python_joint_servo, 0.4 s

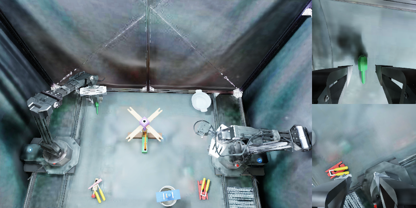R joints 1 -44 33 -1 92 32, 1 -310 251, 0 14 -99, 86 -50 -7, 32. L joints 68 18 16 -4 62 -28, 326 314 39, -13 -2 -99, 12 -99 0, 38. Camera -253 -18 1228, 43 -3 -90, 1 -100 3
right.servo_j([0.010, -0.766, 0.570, -0.021, 1.602, 0.558])
right.gripper.move(0.032)
left.servo_j([1.185, 0.315, 0.275, -0.064, 1.081, -0.497])
left.gripper.move(0.038)

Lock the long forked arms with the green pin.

right.gripper.move(0.033)
left.servo_j([1.185, 0.335, 0.299, -0.067, 1.049, -0.500])
